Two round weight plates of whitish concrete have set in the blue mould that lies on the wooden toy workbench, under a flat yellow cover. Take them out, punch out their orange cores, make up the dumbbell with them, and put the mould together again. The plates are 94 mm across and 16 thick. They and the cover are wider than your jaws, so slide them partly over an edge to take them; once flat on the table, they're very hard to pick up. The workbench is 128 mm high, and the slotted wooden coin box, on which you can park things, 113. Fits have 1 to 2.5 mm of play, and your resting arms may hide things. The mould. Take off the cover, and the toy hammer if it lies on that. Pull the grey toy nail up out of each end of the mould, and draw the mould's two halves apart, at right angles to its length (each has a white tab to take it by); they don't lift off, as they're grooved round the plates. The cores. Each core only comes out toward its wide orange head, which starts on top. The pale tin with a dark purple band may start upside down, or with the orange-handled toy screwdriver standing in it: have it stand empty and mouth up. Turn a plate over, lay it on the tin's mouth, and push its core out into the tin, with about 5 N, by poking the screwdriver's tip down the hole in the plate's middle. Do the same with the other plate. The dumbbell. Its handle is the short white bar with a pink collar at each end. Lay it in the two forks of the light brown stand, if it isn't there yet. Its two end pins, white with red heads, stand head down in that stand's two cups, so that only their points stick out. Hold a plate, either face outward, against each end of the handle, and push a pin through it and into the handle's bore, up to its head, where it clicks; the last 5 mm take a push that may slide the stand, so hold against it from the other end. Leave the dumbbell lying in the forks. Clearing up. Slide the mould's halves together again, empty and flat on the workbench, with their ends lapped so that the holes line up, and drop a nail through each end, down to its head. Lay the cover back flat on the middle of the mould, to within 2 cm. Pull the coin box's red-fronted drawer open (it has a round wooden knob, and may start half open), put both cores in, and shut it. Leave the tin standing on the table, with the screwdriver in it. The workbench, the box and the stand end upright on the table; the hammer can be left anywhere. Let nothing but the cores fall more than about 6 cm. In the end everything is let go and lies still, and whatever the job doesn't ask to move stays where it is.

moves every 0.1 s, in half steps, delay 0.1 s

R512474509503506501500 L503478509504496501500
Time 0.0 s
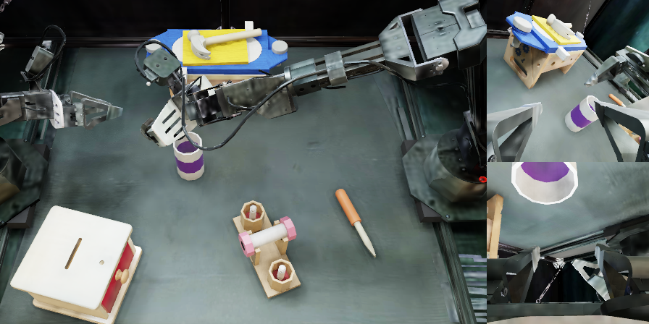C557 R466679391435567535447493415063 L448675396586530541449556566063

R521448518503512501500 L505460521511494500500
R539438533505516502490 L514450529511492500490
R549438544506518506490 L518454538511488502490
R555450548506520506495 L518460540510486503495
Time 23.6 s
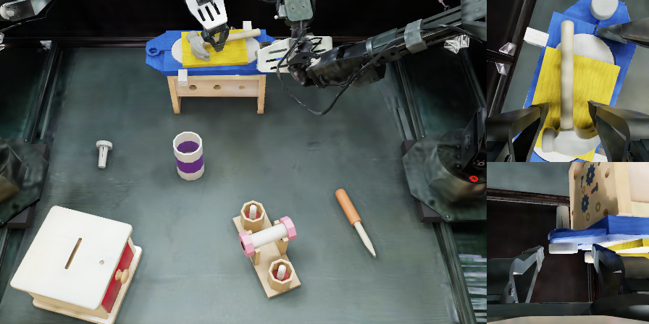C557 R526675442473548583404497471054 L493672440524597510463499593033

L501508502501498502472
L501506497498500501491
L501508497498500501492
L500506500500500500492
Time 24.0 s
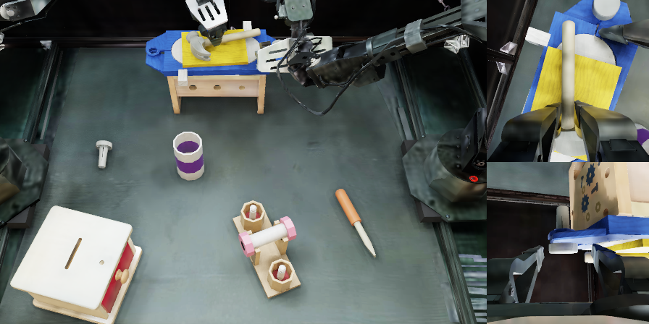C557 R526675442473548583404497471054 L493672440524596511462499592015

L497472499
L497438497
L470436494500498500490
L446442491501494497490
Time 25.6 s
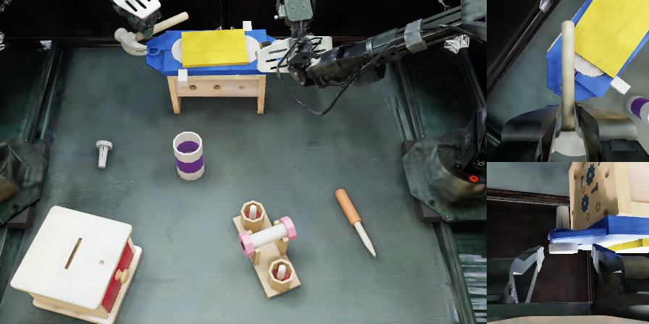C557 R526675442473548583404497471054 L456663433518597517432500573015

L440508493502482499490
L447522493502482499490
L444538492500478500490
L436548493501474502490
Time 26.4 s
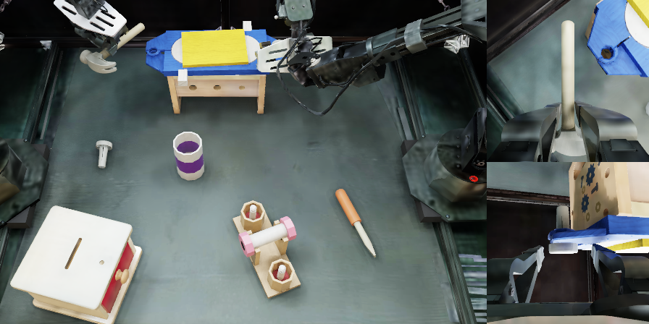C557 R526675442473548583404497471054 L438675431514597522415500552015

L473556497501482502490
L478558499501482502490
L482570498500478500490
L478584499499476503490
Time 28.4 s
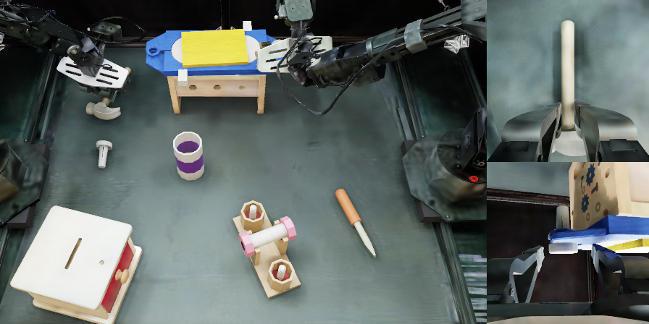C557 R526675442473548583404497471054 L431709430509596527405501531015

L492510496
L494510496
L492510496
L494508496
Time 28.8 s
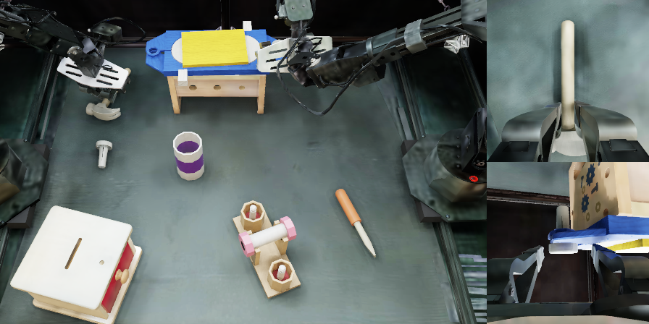C557 R526675442473548583404497471054 L431710430509596526405500531015

L495504498
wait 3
R500498500
R500496500
R500496500
R500494500
R504494501499500496500
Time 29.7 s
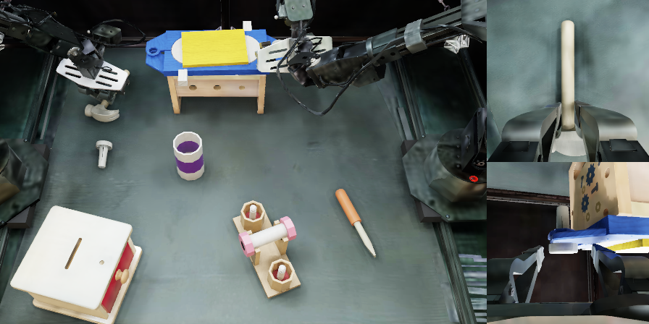C557 R526675442473548583404498470054 L430710429508596526405500530015

R509494501498500494500
R507496502
R503498503
R503498503
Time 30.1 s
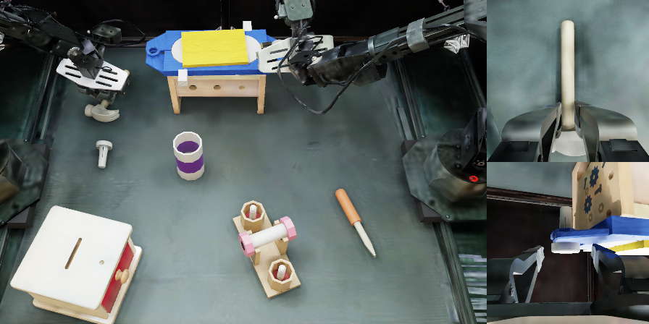C557 R527675441474550583405500470054 L430710429508596525405500530015

R501498504
R501498504498502501464 L502502499500500500526
R501498504498502501464 L503500501500500500526
R504498505500502500477 L500502500500502500519
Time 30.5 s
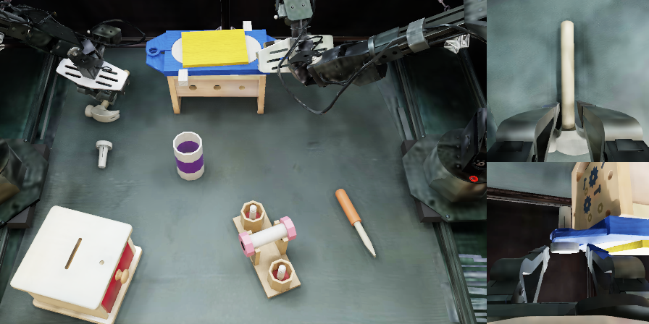C557 R527675441474550583405500470029 L430710429508596525405500530036

R501498504500502500489
R501498504500502500489
R501498504500500500489
hold
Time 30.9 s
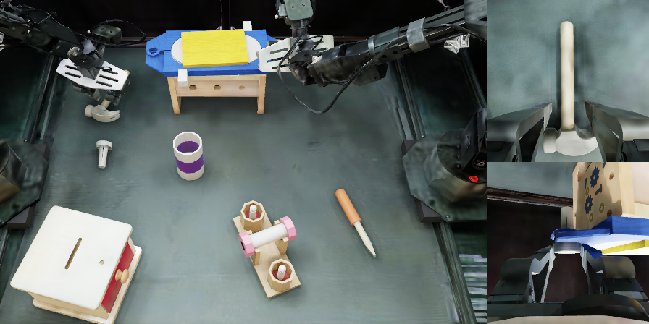C557 R527675441474550583405500470029 L430710430508596526405500530039

R499484504 L500476500
R499470504 L500452500
R499460504 L503432501
R498448505500502506490 L509420507
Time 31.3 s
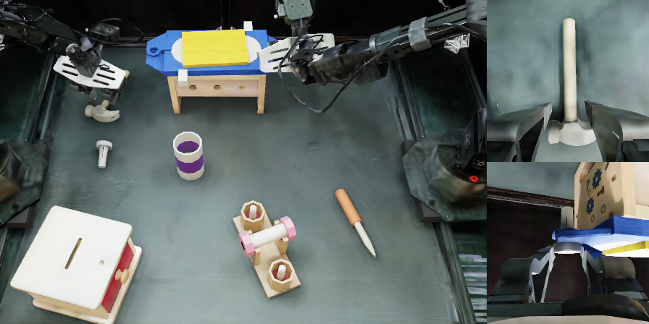C557 R528675441475552582405503469029 L429706428507597524405499531039

R494440508503504508490 L510442509
R494440508503504509490 L512466509
R494444508503502508490 L511482507
R494454508503502508490 L512484509
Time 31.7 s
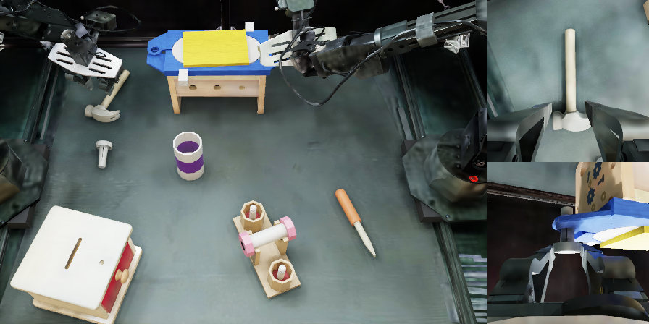C557 R528670441476553581405503470029 L429700428506597524405499530039

R495456510505502507490 L510486509
R495456510505502507490 L512486509
R495452510505502507490 L508490506
R493452511505502507490 L505494502
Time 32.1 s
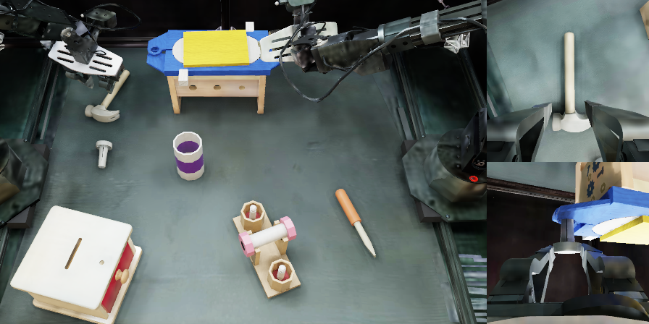C557 R528668441476553581405503470029 L429699429508597525405500530039

R494454508505502507490 L503496503
R494460508503502508490
R494466508503502509490
R493468509505500509490
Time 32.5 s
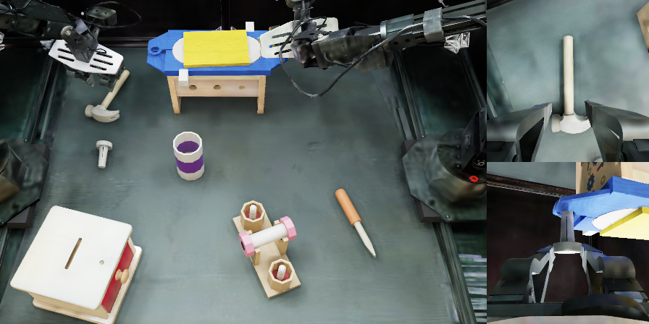C557 R528666441476553581405503470029 L430698430508596525405500530039

R495470510505500507490
R494470508503500508490
R494472508505502507490
R494476506504500505490
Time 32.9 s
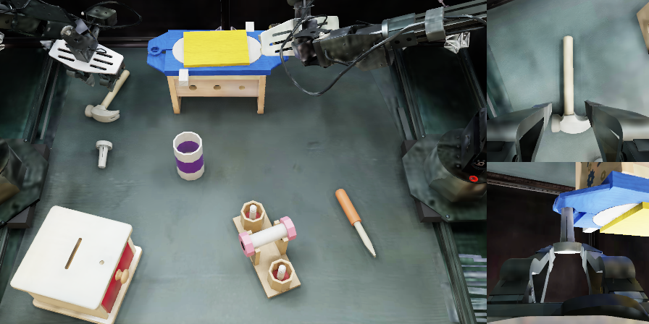C557 R528664441475552582404501470029 L430698430508596525405500530039

R494484502
R496490501
hold
hold
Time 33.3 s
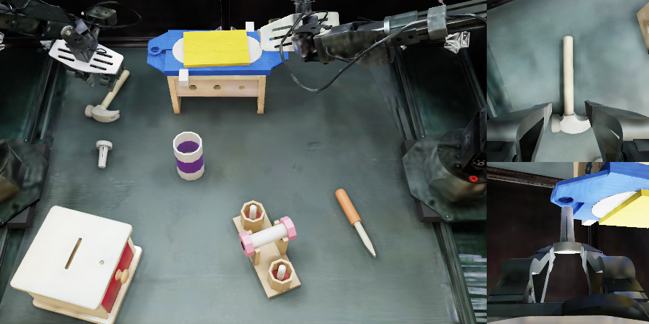C557 R527662442475551582404500471029 L430698430508596525405500530039

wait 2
R509476488487502498490
R517452477473506497490
R534450458461510497490
R544464444457510498490
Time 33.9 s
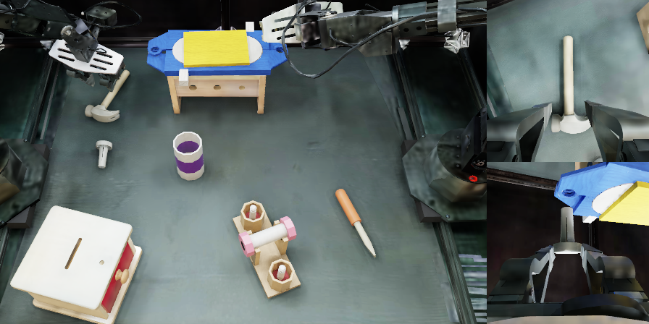C557 R530656439478561576404500472029 L430698430508596526405500530039

R532484457470508498490
R532504453470506498490
R540520444463506496490
R530516458471506497490
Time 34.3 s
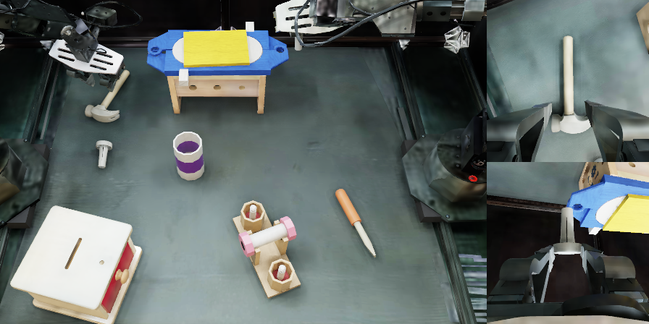C557 R537654430482576563403497476029 L430698430508596526405500530039

R528534460471506495490
R531552455464506494490
R526548465472504493490
R527558467470506494490
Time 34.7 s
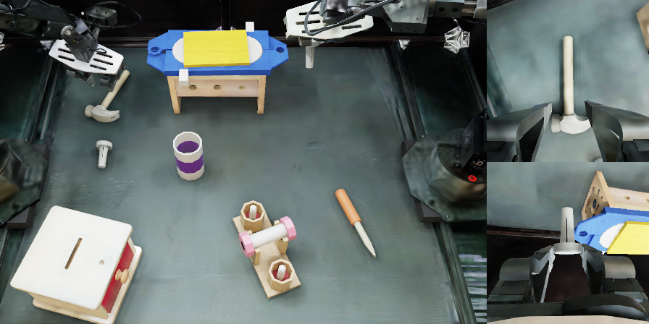C557 R541659424485586549402495480029 L430698430508596525405500530039

R527572463463506492490
R522558471472504493490
R520564474470506494490
R523578469463506492490
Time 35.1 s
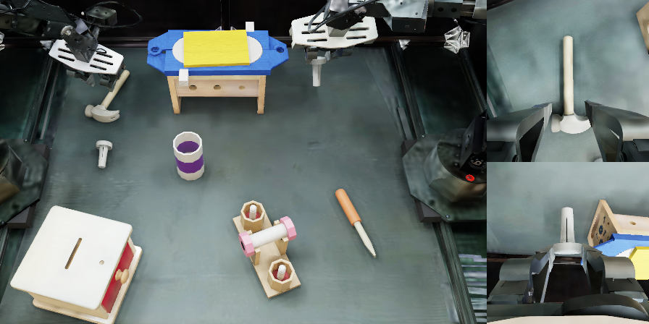C557 R545667419488593535402494484029 L430698430508596526405500530039

R519566474470506492490
R518568473468506492490
R520580467463506490490
R519564474470506492490
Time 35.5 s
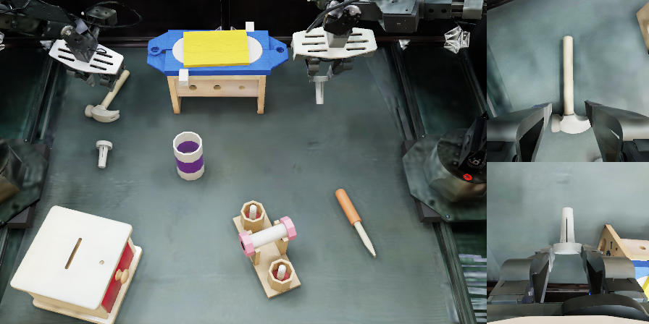C557 R547677415493598517401495487029 L430698430508596526405500530039

R520568474468506492490
R520578467461506492490
R519564474470506494490
R520566472468508492490
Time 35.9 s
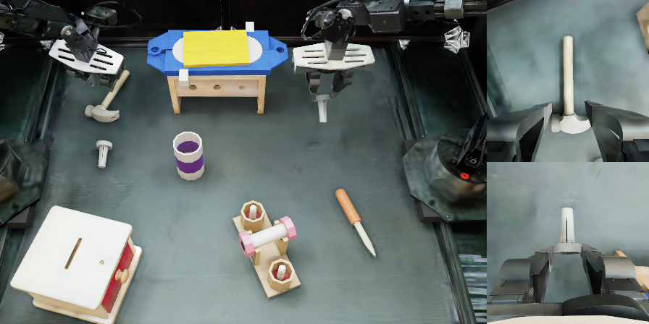C557 R550687412496600499400496491029 L430698430508596526405500530039

R520574467463508492490
R520562472470506494490
R515556478473506495490
R513556476472506493490
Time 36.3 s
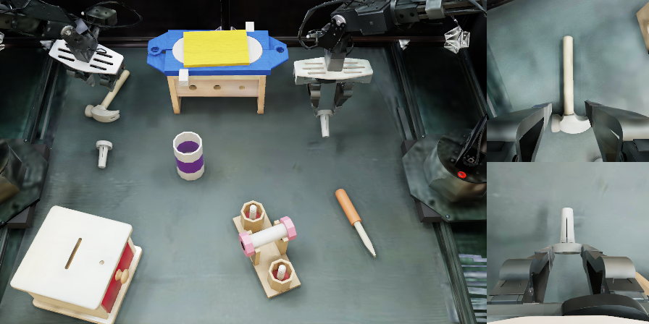C557 R552695410498599484400497493029 L430698430508596526405500530039

R515556478472508493490
R512546481476506493490
R510540481483504495490
R507534485490502497490
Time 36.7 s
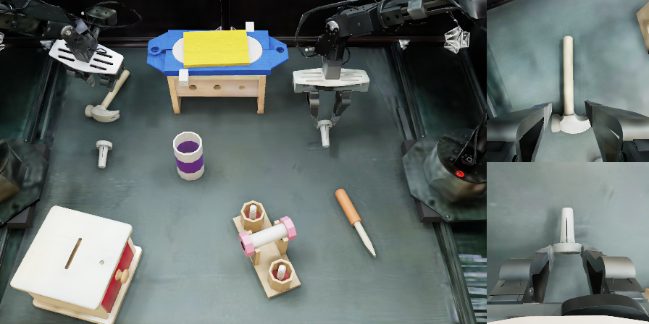C557 R553702408501596472400499496029 L430698430508596526405500530039

R508530487493502498490
R509528488495504498490
R508528487495504498490
R509528488495502498490
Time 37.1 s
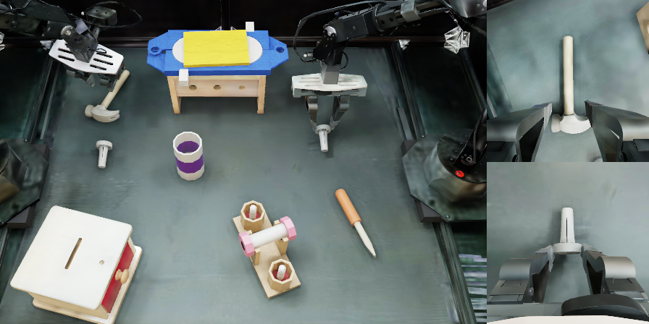C557 R552706408500596472400499496029 L430698430508596526405500530039

R510528486495502498490
R510520486495502498490
R510514486495502498490
R510512486494502496490
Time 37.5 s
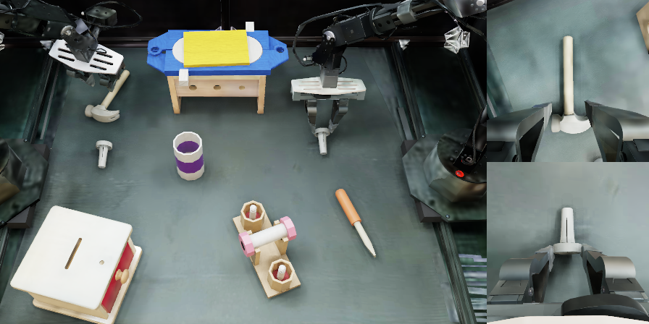C557 R552708408500596471400499496029 L430698430508596526405500530039

R510512486494502496490
R510510486495502498490
R507508489
R507506491
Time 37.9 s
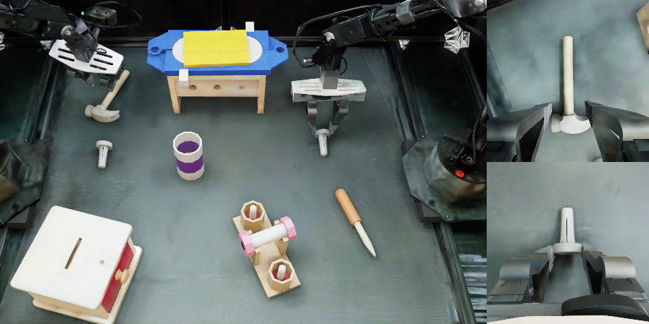C557 R553709408500595470400499497029 L430698430508596526405500530039

R506506492
R504506492
R504504494
R502504495
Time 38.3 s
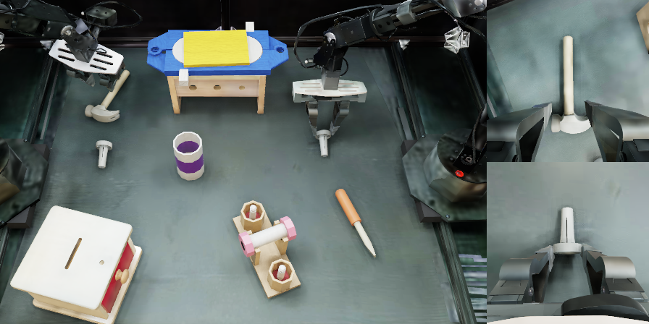C557 R553709407500595470400499498029 L430698430508596526405500530039

R505504496
R504504494499498498519
R502504495499500498519
R501502497499500498513
hold
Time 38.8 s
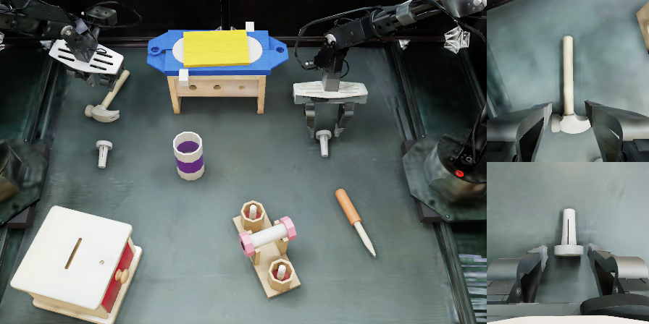C557 R554710407501595469400500497047 L430698430508596526405500530039

hold
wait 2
R497468503500504500500 L507486485505502509494
R495438504498506501500 L513472472510504518494
R491440505 L517472475510506516500
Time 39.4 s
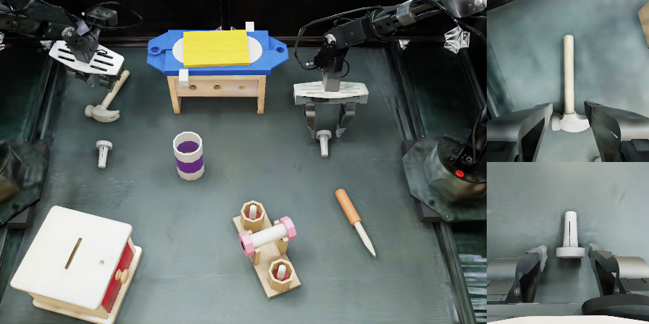C557 R554706406502595468400502498047 L430697427503596527405494531034

R480436515499514503516 L515470478512506515500
R470430523496528501516 L513466476514504516500
R471432525497528503509 L513468476512506515500
R465432527495528504500 L517466475514506514500
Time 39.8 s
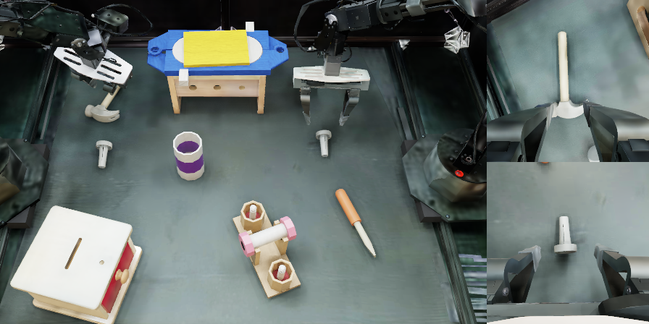C557 R552696407499594465401503510062 L434692422495594533408482535034

R457428530494530502500 L515466476514504516500
R461434528494528502500 L515468476514504514500
R461434528494528502500 L514468474512506517500
R456430532492532503500 L514466474512504517500
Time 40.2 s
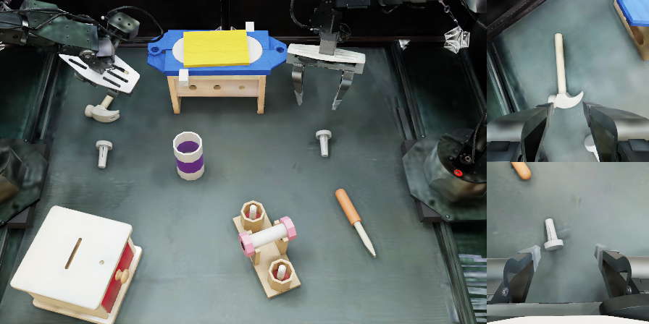C557 R546686411494592462404504526062 L436687418488591541411472536034

R460436531494528502500 L513470476512504517500
R458438532494528502500 L515470476512504517500
R455434535492530503500 L514468474515504518500
R460440531492528503500 L511472477512504517500
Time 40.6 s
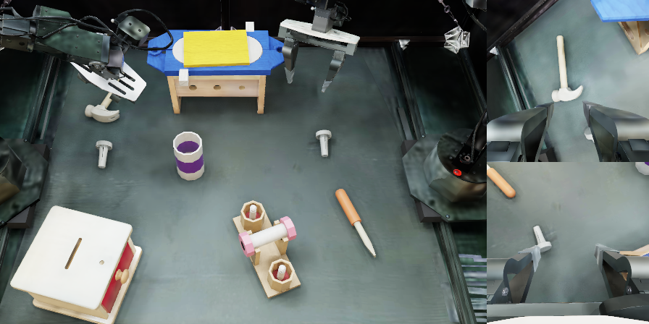C557 R538675415487591460410506543062 L439682413480586547416460537034

R459440534492530503500 L512472475512504517500
R453436536494532500500 L516468473515504518500
R457442534494528502500 L515470476514502516500
R453446536494528502500 L517470475514504516500
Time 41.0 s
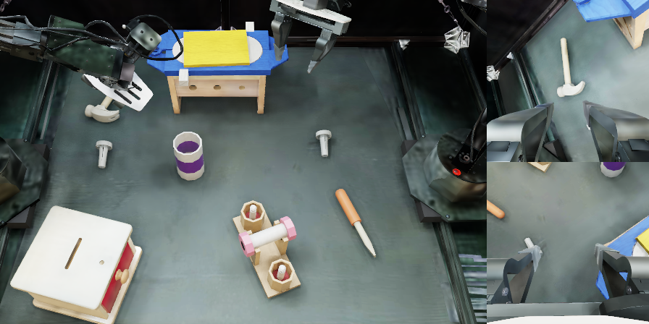C557 R531666419481589459419510558062 L442677408473580554423448538034

R445446543492530503500 L517468475515502518500
R450454539494526502500 L515470478514502514500
R447462542494528502500 L522472478514504514500
R437466545492530503500 L527472480517504517500
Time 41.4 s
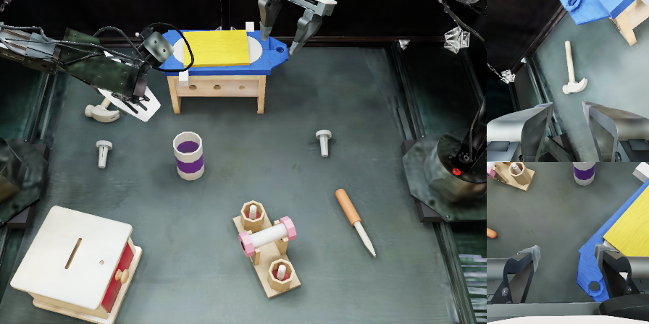C557 R523660425475587459431513571062 L445672404467573560430439536034

R443472543494528502500 L526476483514502516500
R442484546494528502500 L528478484514504516500
R436492548494530502500 L533478486515504518500
R443496543494528502500 L532480489514504516500
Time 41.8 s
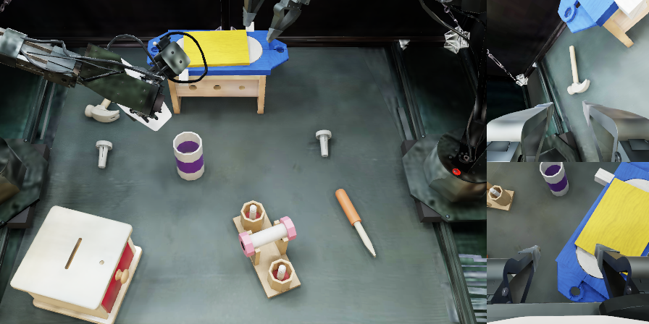C557 R512659432469586459445519581062 L451669400461564566438429533034

R441500542495528504500 L535484492514506516500
R435506544495530504500 L540486494514506516500
R442506539495526504500 L535488496514504514500
R443514537495528504500 L539492501516504516500
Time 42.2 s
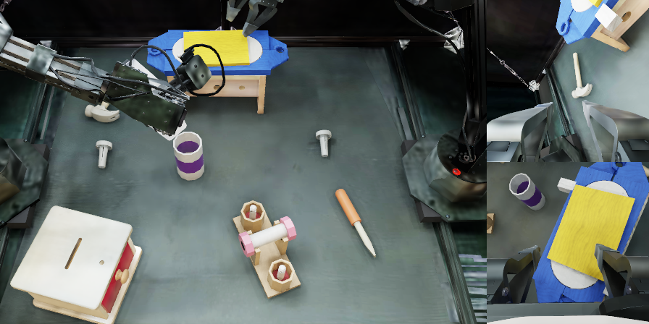C557 R503663439463584462460523589062 L458668399458555572448420530034

R440518536495530504500 L546494505517506517500
R452512527498524505500 L538496506514504514500
R466512518499518504500 L539500510516504516500
R475516513499516504500 L548502515517506519500
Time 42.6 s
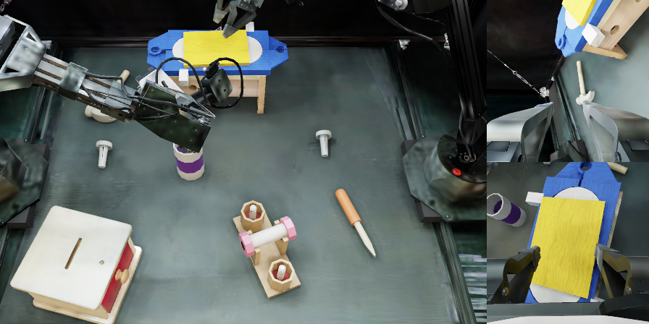C557 R495669444458584465474526593062 L465669400455545577458413526034

R484518510499510504500 L553506519520508521500
R492518503 L555506523520508521500
R498508501 L554508526521506522500
R497494499 L554506528522506522500
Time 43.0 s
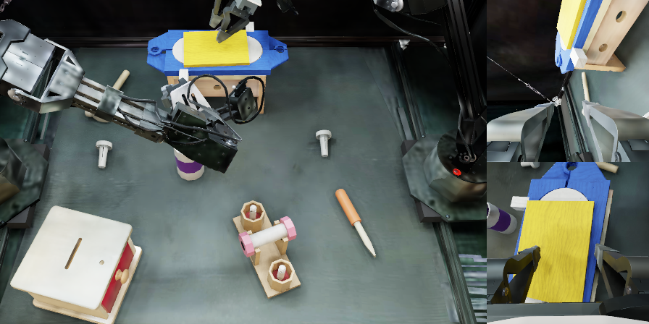C557 R493673445456583466478526594062 L475672402454530584474405519034

R498488501 L552506533522506520500
R497490499 L549504536522506520500
R500490483 L544502542522506520500
R501488468 L537498544521506518500
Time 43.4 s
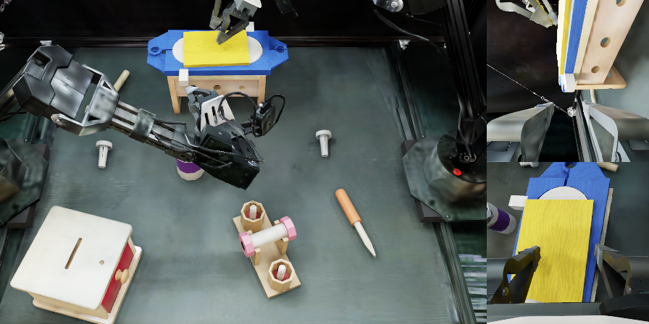C557 R493674445455583466479527594062 L485676407456513589491401510034

R501484468 L523492534514502510500
R500482464 L514488533513500506500
R499484462 L511486532512500504500
R499484462 L509486533510500505500
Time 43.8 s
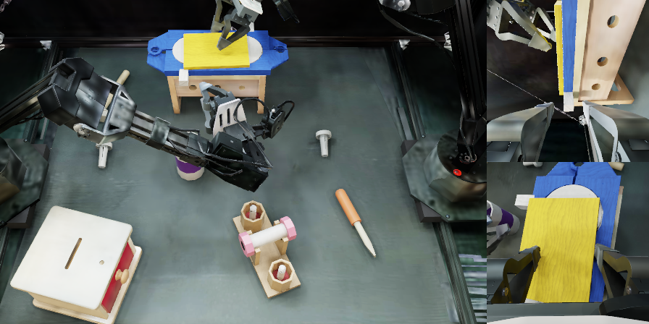C557 R494674441455583467479527594062 L489678412458503591500400503034

R498482471 L505484526506500500500
R500482475 L500484523
R500484477 L498484520505500496500
R500484477 L495484523505498496500
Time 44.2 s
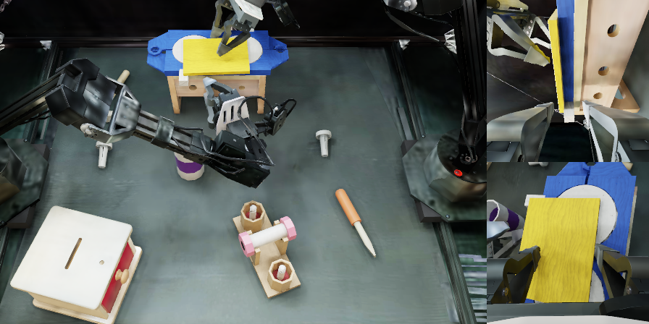C557 R494674437455583467479527594062 L490678415459501591502400502034

R500484477 L493484524
R500482475 L493486524
R498482477 L495484521
R498484484 L495484515
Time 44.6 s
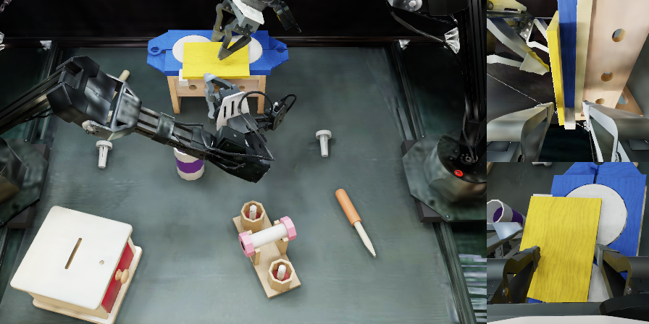C557 R494674434455583467479526594062 L490678418458500591502400501034

R499482490 L495484510
R500484494 L494486506
R498482494 L493484505
R498484494 L494486506
R498484494 L495486504
